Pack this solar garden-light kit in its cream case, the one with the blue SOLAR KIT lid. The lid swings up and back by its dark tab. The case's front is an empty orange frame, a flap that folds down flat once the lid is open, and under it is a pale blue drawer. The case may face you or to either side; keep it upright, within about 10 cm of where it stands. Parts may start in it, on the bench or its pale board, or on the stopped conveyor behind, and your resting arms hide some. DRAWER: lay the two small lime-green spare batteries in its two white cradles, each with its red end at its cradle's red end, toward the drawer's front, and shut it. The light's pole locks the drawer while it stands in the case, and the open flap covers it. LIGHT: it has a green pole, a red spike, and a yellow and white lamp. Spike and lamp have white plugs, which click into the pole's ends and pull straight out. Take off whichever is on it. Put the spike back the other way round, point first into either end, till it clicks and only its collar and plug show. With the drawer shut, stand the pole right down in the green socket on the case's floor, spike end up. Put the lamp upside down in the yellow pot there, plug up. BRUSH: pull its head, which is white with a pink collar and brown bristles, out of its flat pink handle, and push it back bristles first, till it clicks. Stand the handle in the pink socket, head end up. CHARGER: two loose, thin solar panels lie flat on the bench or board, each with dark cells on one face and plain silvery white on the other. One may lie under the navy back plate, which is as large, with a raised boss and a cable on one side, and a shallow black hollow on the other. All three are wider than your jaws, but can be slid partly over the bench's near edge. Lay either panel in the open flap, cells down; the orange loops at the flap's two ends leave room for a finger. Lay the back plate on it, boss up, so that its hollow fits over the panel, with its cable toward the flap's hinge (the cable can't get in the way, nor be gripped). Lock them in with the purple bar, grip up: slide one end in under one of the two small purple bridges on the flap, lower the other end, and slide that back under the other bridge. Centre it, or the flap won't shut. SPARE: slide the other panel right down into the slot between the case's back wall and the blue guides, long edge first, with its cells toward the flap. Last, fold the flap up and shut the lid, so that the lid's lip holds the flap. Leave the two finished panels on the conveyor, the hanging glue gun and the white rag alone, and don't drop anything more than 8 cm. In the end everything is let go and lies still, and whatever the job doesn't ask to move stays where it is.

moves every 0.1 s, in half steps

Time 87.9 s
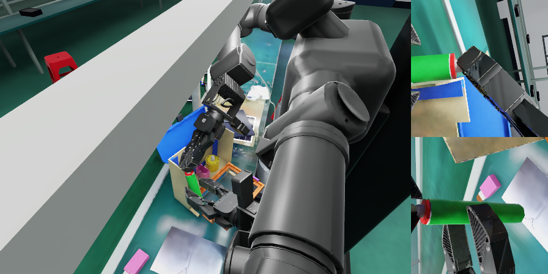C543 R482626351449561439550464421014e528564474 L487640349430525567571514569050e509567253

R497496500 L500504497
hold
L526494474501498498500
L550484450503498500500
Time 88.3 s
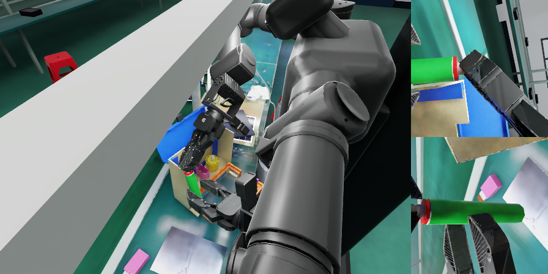C543 R482626351449561439550464421014e530564476 L490638345429523566570513570050e511568252

R510490534480488498490 L534504453519486491500
R520482568462476495490 L503522465535474485500
R523520592479488492490 L483528468544466487500
R528546581496496495490 L476528471545464488500
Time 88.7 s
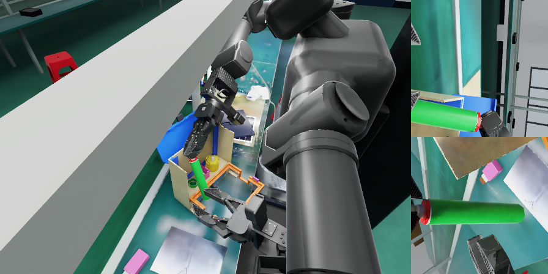C543 R486625363458550424558451435014e543565487 L491642338420515558556487582050e528579250

R542564552518508496490 L475528473545464488500
R542576537535520495490 L477528474545464488500
R552558520533528502490 L479528475545464488500
R551542519530534509490e496562485 L479526478545466488500
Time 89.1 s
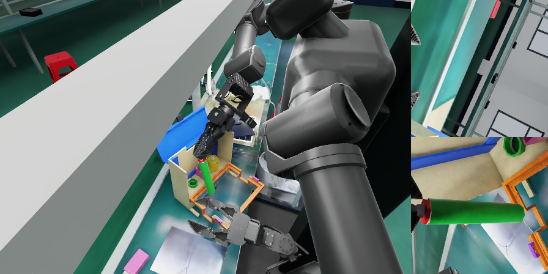C543 R492637373444564447544469416014e546568488 L486648333408507538531455584050e546595255

R544524504515518503490e500550490 L471534475542468483500
R527510490 L462540473536470477500
L450550470529476466500
L437556468525482459500e446484486
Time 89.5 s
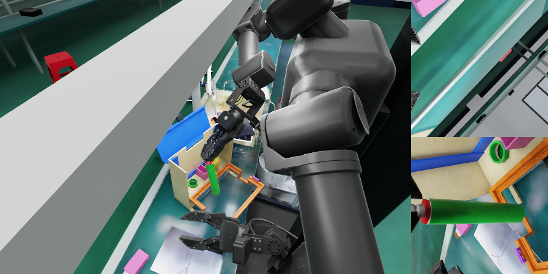C543 R496639373442566452541472413014e546574487 L479657326404518522505434575050e546602260

L430558467514486453500e431460473
L427558468509486450500
L424548476501486450500
L425542481494488449500
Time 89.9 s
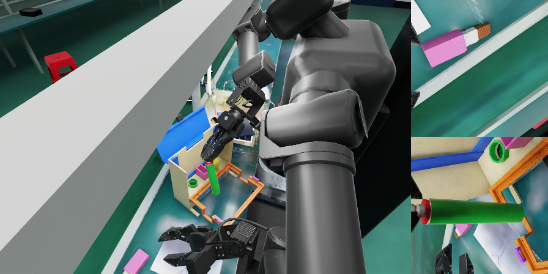C543 R496639373442566452541472413014e546574487 L464674317419557510465438570050e528592254

L425532488493488451500
L427526492490486451500
L433516504492484453500
L436506511495482455500
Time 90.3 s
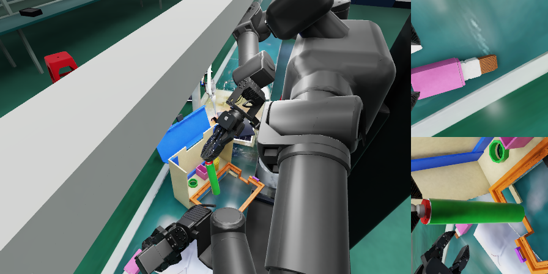C543 R496639373442566452541472413014e546574487 L454683314448586497436464568050e514586255

L444498519498480454500
L449494523499476453500
L451492527501476454500e469566551
L450494529501476454500e456568565
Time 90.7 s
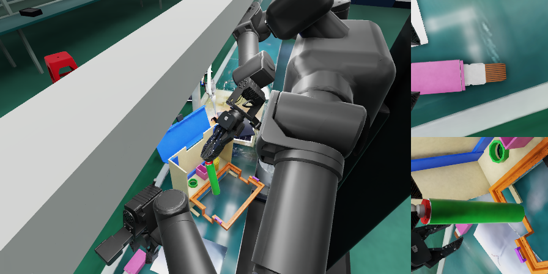C543 R496639373442566452541472413014e546574487 L449685318486598489418495557050e508593262

L463494518500484476500
L473490510
hold
hold
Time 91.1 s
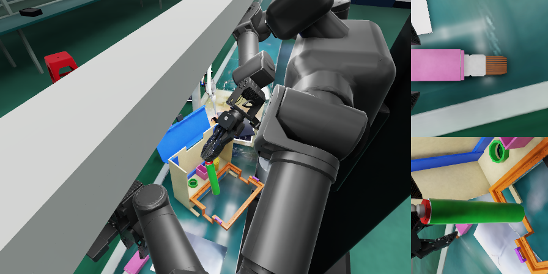C543 R496639373442566452541472413014e547575487 L445684319492599488415500553050e504598267

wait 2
Re516524502
Re532550503
Re540562502
Re542566496
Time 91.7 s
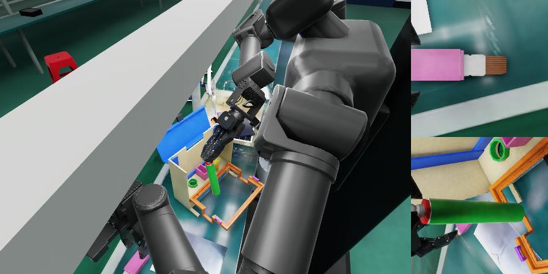C543 R497639372442565451541472413014e551582487 L445684319492599488415500553050e504598267

Re546570494
R498504506e551576487
R499504509e554580482
R497504510e555580478
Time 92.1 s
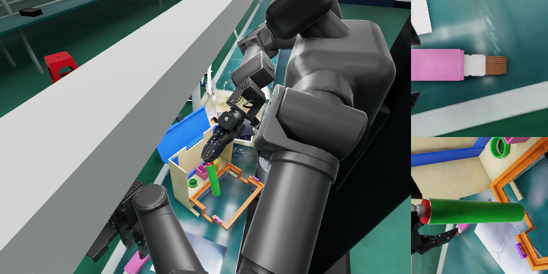C543 R497639371443565451542471414014e558593485 L445684319492599488415500553050e504598267

R497504510e555580471
R497506510e554580465
R497506510e555578458
R499506512e548568460
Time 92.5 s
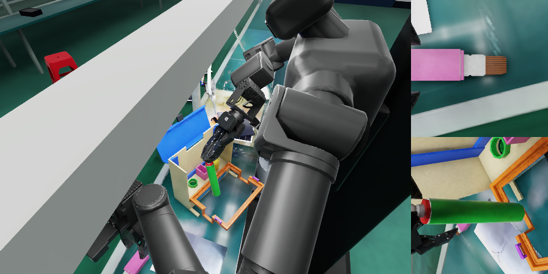C543 R497639371443565451542472414014e564603481 L445684319492599488415500553050e504598267

R497504510
R497504510
R497504510
R500504507
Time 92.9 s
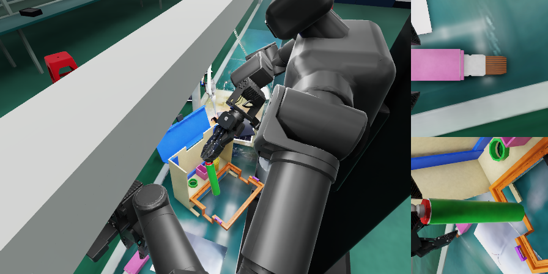C543 R496639372442566451541472413014e567607479 L445684319492599488415500553050e504598267

R499502504
hold
hold
hold
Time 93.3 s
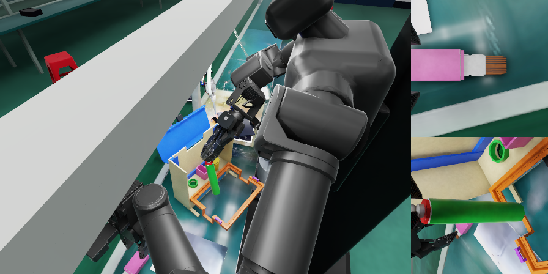C543 R496639373442566452541472413014e568609478 L445684319492599488415500553050e504598267

hold
hold
R483500510509516504490
R468500521519532511490
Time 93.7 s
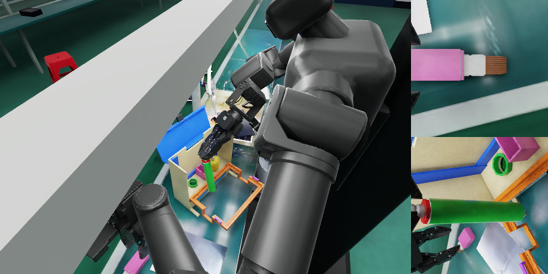C543 R494640375438567458536476410014e568610477 L445684319492599488415500553050e504598267

R469496512518534513490
R473498510517532510490
R471498514519534511490
R468500514519534511490
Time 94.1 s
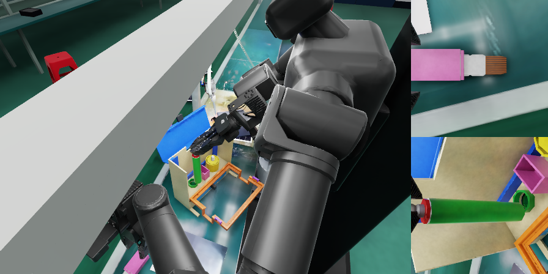C543 R485639381423563491508496400014e563618464 L445684319492599488415500553050e504598267

R479510505514526508490
R485518504511518505490
R494514501504508501490
R500506497
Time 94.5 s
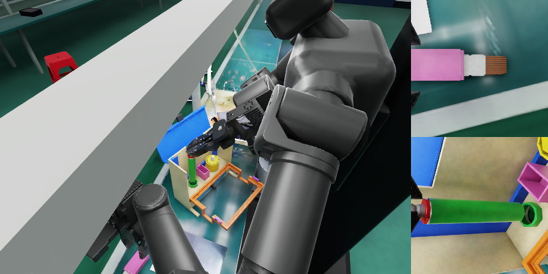C543 R482641382421561504497502400014e561622457 L445684319492599488415500553050e504598267

hold
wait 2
R501506496
R502512494
R505514493
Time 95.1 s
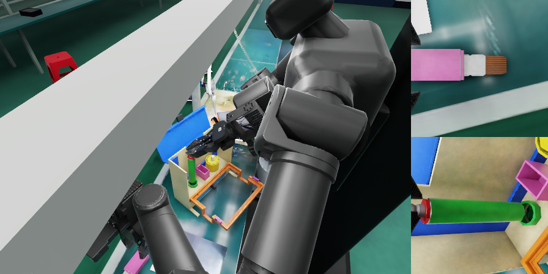C543 R482642382421561504497502400014e562622457 L445684319492599488415500553050e504598267

R502514497
R501514498
R502510501e515508493
R503506500e512508494
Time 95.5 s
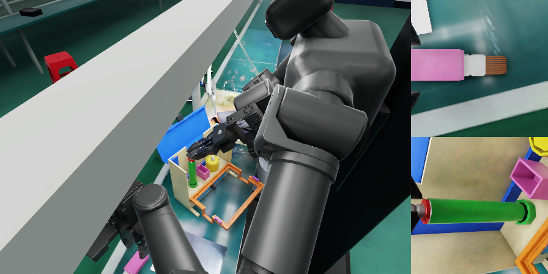C543 R482644381421561504497502400014e563623456 L445684319492599488415500553050e504598267

hold
hold
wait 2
R497500500
R497502500
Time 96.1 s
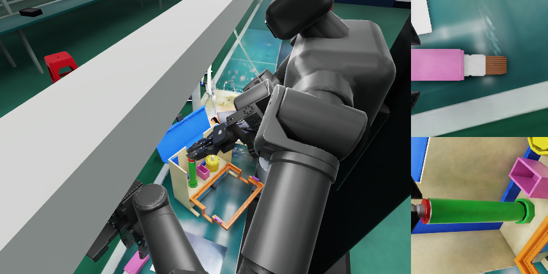C543 R482644381421561503497502400014e564624456 L445684319492599488415500553050e504598267

R499506502
R500508500e515508493
R502510501e516508492
R503514500
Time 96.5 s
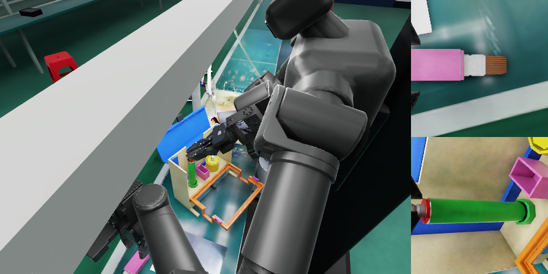C543 R482645381420560504497502400014e566624455 L445684319492599488415500553050e504598267

R503518500
R500500500500500500490
R500500500
hold
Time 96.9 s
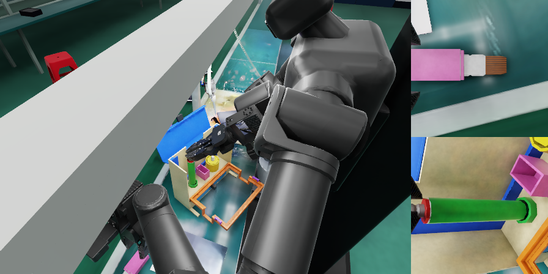C543 R481645381420560503497501400014e566625455 L445684319492599488415500553050e504598267

hold
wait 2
R500484500
R500466500
R498468499
